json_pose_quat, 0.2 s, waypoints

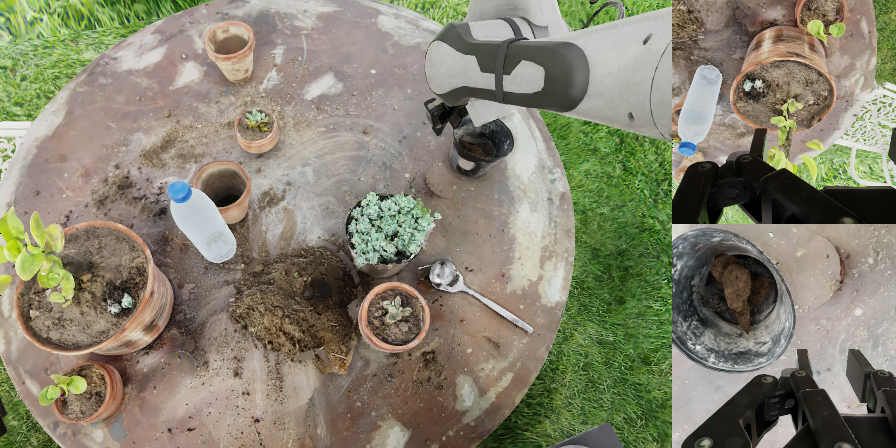R 648 -343 133, 4 5 -100, -11 99 5, 34. L 344 366 389, 48 -1 -88, -2 100 -2, 89. Camera 220 34 841, 39 -14 -91, -34 -94 0
{"right": {"position": [0.648, -0.343, 0.133], "rotation": [0.019, -0.056, 0.998, 0.026], "gripper": 0.034}, "left": {"position": [0.344, 0.366, 0.389], "rotation": [0.247, -0.012, 0.969, -0.006], "gripper": 0.089}}

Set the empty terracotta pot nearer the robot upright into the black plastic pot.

{"right": {"position": [0.641, -0.295, 0.142], "rotation": [0.004, -0.036, 0.999, 0.028]}}
